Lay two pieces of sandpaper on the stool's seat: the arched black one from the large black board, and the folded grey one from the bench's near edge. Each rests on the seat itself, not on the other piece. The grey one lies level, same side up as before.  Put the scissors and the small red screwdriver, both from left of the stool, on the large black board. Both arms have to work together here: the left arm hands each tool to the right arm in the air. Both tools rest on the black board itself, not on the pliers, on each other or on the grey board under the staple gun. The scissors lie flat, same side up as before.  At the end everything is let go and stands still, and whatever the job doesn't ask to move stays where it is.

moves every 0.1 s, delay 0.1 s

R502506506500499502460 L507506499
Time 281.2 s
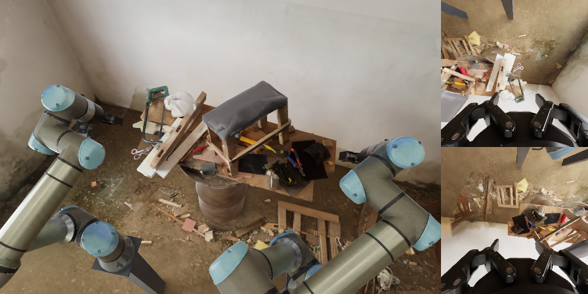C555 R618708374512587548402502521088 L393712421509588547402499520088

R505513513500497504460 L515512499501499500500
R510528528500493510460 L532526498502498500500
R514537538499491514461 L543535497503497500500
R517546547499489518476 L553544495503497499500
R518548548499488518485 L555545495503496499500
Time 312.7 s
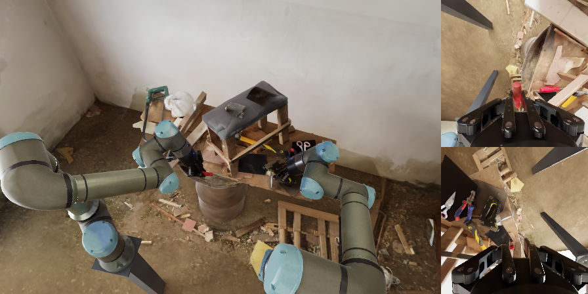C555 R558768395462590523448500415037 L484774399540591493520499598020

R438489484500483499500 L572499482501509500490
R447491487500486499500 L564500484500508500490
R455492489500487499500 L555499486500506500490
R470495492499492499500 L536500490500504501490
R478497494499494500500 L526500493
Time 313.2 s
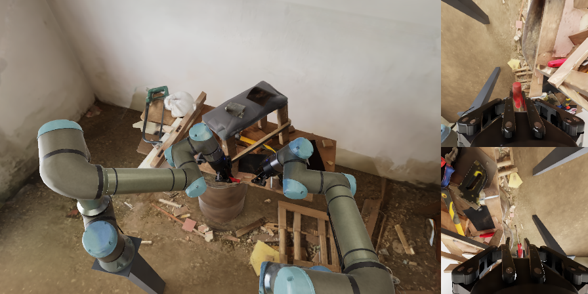C555 R534764388460591514469500405037 L513774392539591489531499595020

R490499498 L511500497
R495500499 L505500499
hold
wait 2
R497509502500499499500
R495518503500499498500
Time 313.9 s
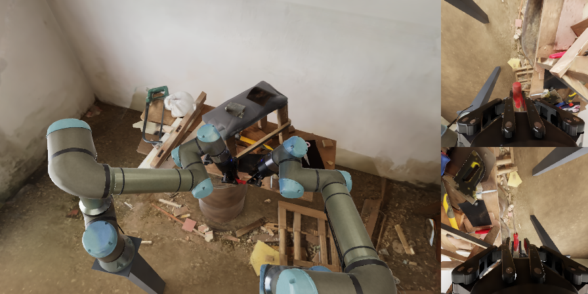C555 R530764387459591511472500404037 L517775391538592488532499595020

R492526504
R491527503
R491522502
R494516501
R497508500
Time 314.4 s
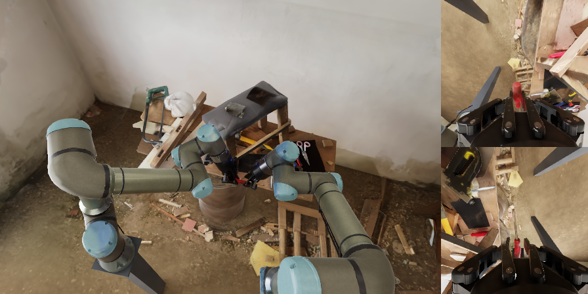C555 R527773389461591511473500404037 L517774391538592488532498595020

R499503500
R500500500499500500464
R500500500499500499464
R500500500500500499465
R500501500500500500481
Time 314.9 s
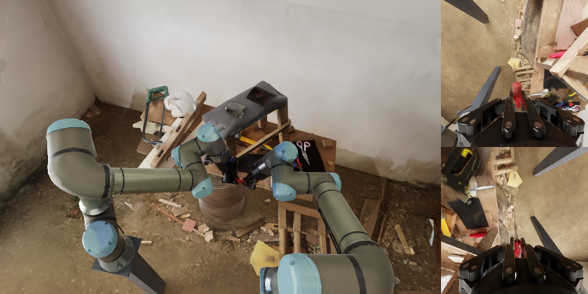C555 R526774389461592511473500404018 L517774391538592489532498595020

R500500500500500500484
R500500500500500500484
R500500500500500500484
hold
hold
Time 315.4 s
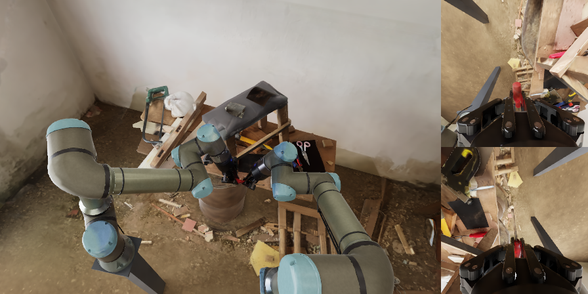C555 R526775389461592511473500404016 L517774391538592488532498595020

hold
hold
L500500499500501500517
L500499499500501500517
L500500499500501500517
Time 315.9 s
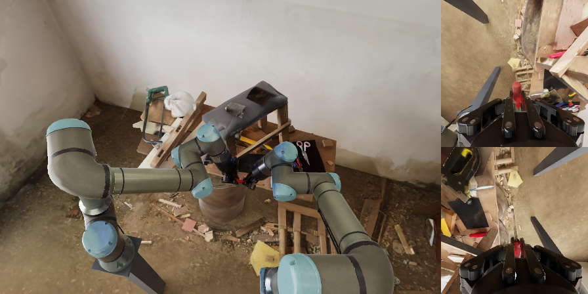C555 R526775389461591511473500404016 L517774391538592488533498594023

L500500501500500500511
hold
hold
L497492501
L493484503
R508503498 L483471504500498499500
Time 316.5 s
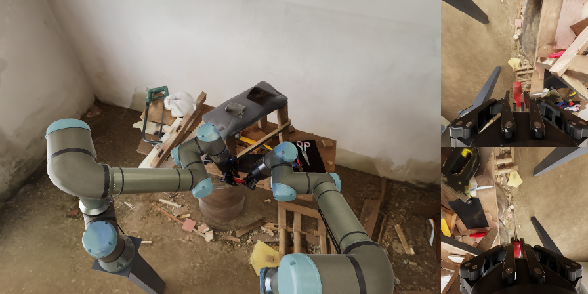C555 R526775389461591511473500404016 L517773391538592488533499594037

R516505495 L476464506500496499500
R533508495500504500490 L457464506500487498500
R543509497500507500490 L444471506500480498500
R558509507501516501490 L434475505500475497500
R563508515501522501490 L434477506500475497500
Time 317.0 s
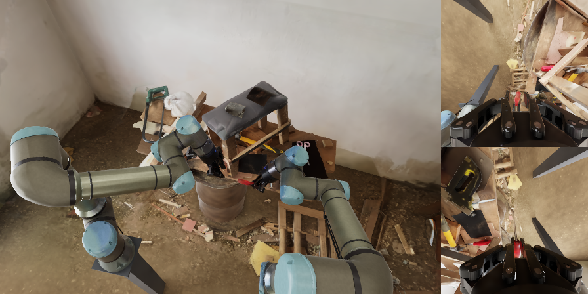C555 R539778388462591513467500406016 L500759393542591495516498599037

R568508522501527502490 L441480505500477498500
R567508523501527502490 L449484504500480498500
R567509525501527502490 L465489502500487499500
R566509527500527502490 L475493502500491499500
R565510531500526502490 L488498501500496500500
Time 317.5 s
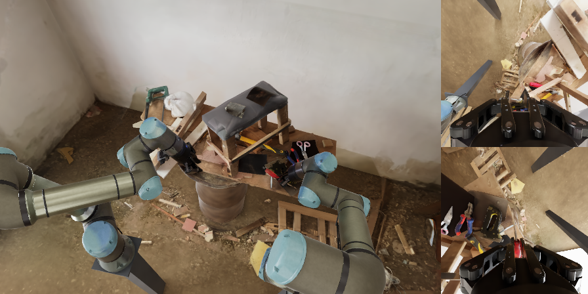C555 R566781397467590528435500424016 L478751395545589508486498599037

R565509534500526502490 L494500501
R562509537501524501490
R561510539501524501490
R559511542501523501490
R558511544500523502490
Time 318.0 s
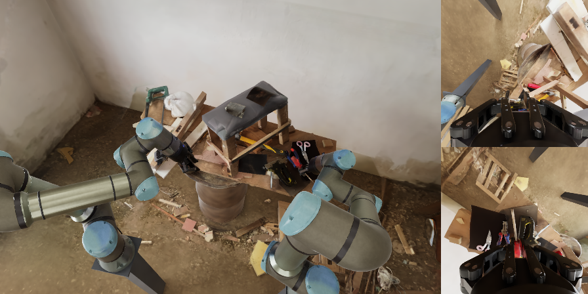C555 R598786415480589541409498459016 L475750395544589510483497598037

R555512544500521502490
R553514544500520501490
R542521537501515501490
R532526531500510500490
R517525519500504500490
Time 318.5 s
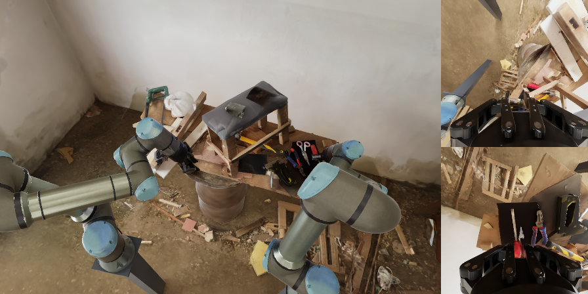C555 R621793434491588546401496488016 L475750395544589510483498598037

R510518513
R502509505
R501503503
hold
hold
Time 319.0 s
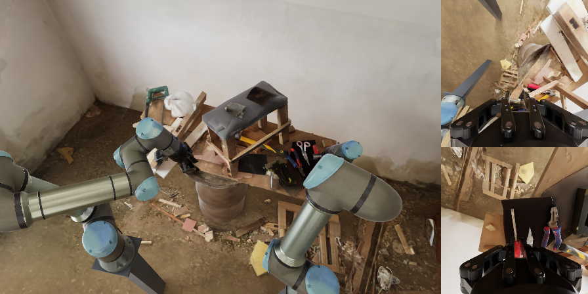C555 R624799438492589546401496490016 L475750395544589510483498598037

R499507501
R499514500
R499520500
R499520499
R500517499
R499513499
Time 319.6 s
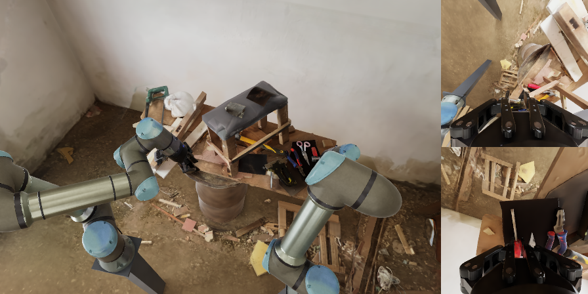C555 R624805438492588546401496490016 L475750395544589510483498598037

R500507499
R500503499
hold
hold
R500501499500500501518
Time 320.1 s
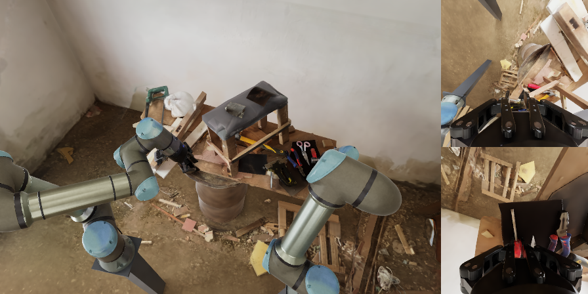C555 R624808438492588546401496490016 L475750395544589510483498598037

R500500500500500501518
R500500500500500500518
R500500500500500500509
hold
hold
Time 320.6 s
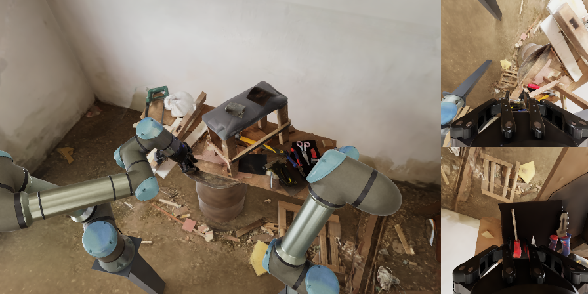C555 R624808438492588546401496490034 L475750395544589510483498598037

R501492497
R501483495
R502470491
R501464489
R502451480
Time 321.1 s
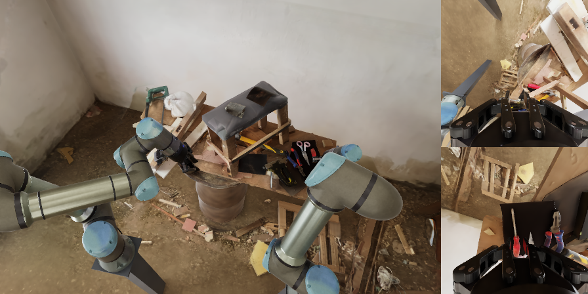C555 R624801436491588546401495490034 L475750395544589510483498598037

R501443473
R501442470
R500449473
R500464480
R500474486
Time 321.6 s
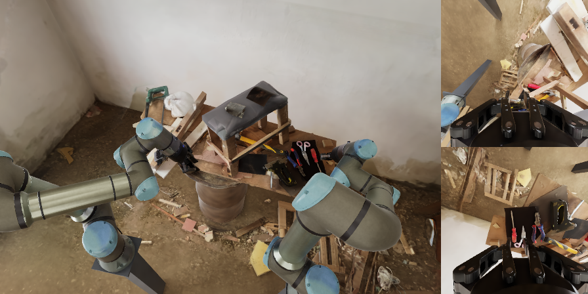C555 R625778425491588546401495490034 L475750395544589510483498598037

R500489494
R500494498
hold
hold
hold
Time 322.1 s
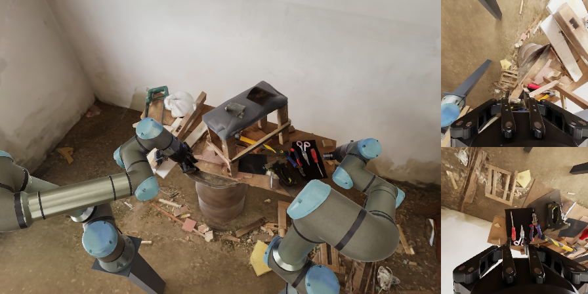C555 R625774422491588546401495490034 L475750395544589510483498598037

hold
hold
hold
hold
hold
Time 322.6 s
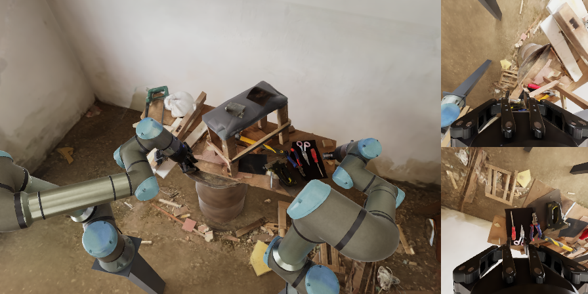C555 R625774422491588546401495490034 L475750395544589510483498598037

hold
hold
hold
hold
hold
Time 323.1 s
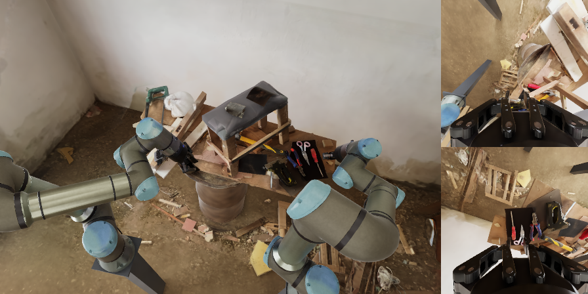C555 R625774422491588546401496490034 L475750395544589510483498598037

done
